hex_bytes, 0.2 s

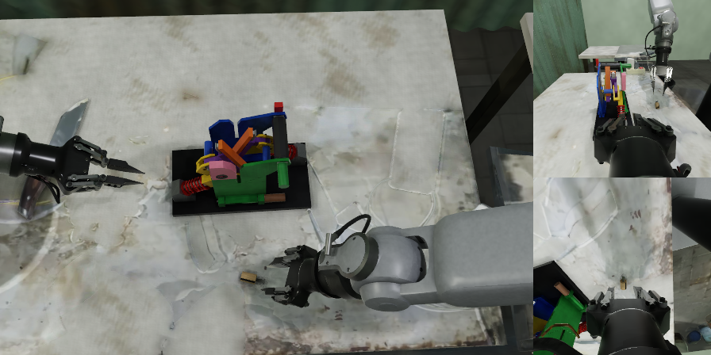R 3 942 175, -51 85 12, -25 -1 -97, 39. L -213 861 327, 90 43 -3, -3 -1 -100, 17. Camera 996, 0 94 35, 100 0 0

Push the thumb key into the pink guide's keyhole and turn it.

8017F88CA8088178028FA800800800800800800CEE
